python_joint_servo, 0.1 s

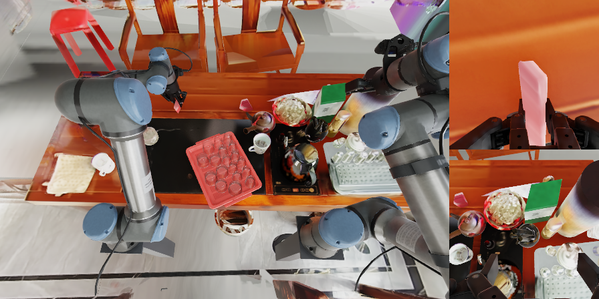R joints -71 -53 -113 -76 82 15, 374 -439 1175, 49 0 -87, 2 -100 0, 87. L joints -88 -123 -94 -55 85 10, 641 248 776, -3 -9 -100, -16 -98 9, 23. Camera -148 -35 1745, 48 3 -88, 3 -100 -2
right.servo_j([-1.246, -0.931, -1.967, -1.327, 1.425, 0.257])
right.gripper.move(0.087)
left.servo_j([-1.542, -2.152, -1.637, -0.955, 1.484, 0.178])
left.gripper.move(0.023)

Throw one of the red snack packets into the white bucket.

left.servo_j([-1.541, -2.128, -1.624, -0.991, 1.484, 0.178])
left.gripper.move(0.022)
